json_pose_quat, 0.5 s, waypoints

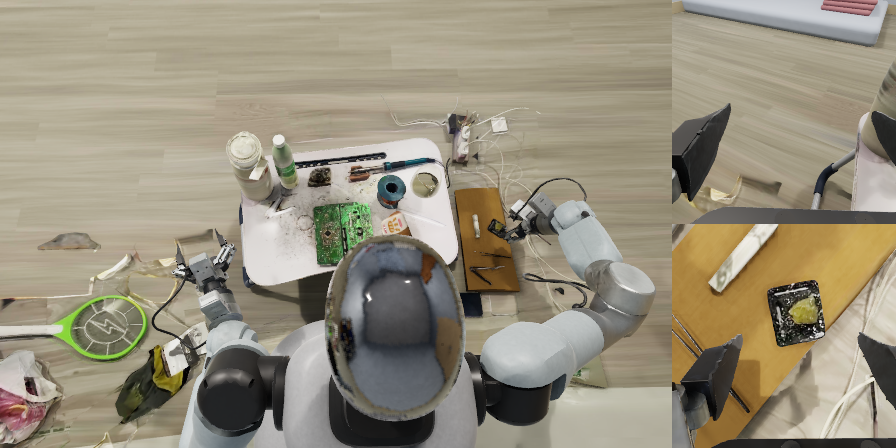R 466 -489 82, 25 23 -94, 68 -73 0, 78. L 339 394 438, 88 40 -26, 42 -91 0, 92. Camera -11 53 1513, 33 0 -94, -2 -100 -1
{"right": {"position": [0.466, -0.489, 0.082], "rotation": [0.062, -0.916, -0.362, -0.162], "gripper": 0.078}, "left": {"position": [0.339, 0.394, 0.438], "rotation": [0.128, -0.775, -0.171, -0.594], "gripper": 0.092}}

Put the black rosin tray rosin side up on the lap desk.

{"right": {"position": [0.478, -0.478, 0.034], "rotation": [0.061, -0.916, -0.361, -0.162]}, "left": {"rotation": [0.128, -0.775, -0.170, -0.594]}}
